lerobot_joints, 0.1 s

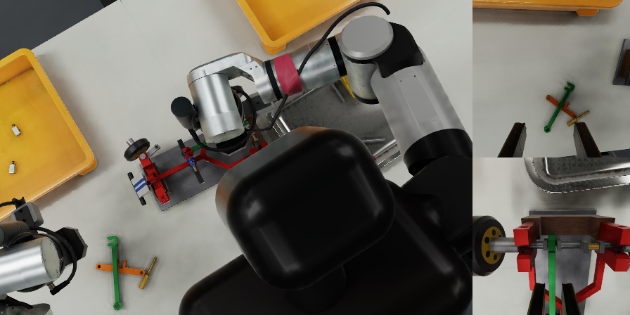R joints -81 -36 74 -90 -65 82 81, 331 -61 112, -1 -7 -100, -100 9 1, 16. L joints -17 39 13 -121 46 109 73, 280 327 165, 9 -9 -99, -1 -100 9, 48. Camera 89 63 1285, 15 -9 -98, -53 -85 0
{"right_j1.pos": -81.3, "right_j2.pos": -36.2, "right_j3.pos": 73.6, "right_j4.pos": -89.9, "right_j5.pos": -64.5, "right_j6.pos": 81.8, "right_j7.pos": 81.1, "right_grip.pos": 34, "left_j1.pos": -17.2, "left_j2.pos": 39.3, "left_j3.pos": 13.3, "left_j4.pos": -120.9, "left_j5.pos": 45.8, "left_j6.pos": 108.6, "left_j7.pos": 73.4, "left_grip.pos": 100}

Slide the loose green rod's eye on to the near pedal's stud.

{"right_j1.pos": -81.6, "right_j2.pos": -36.5, "right_j3.pos": 73.3, "right_j4.pos": -90.5, "right_j5.pos": -64.7, "right_j6.pos": 82.1, "right_j7.pos": 81.4, "right_grip.pos": 33, "left_j1.pos": -17.2, "left_j2.pos": 39.3, "left_j3.pos": 13.3, "left_j4.pos": -120.9, "left_j5.pos": 45.8, "left_j6.pos": 108.6, "left_j7.pos": 73.4, "left_grip.pos": 100}
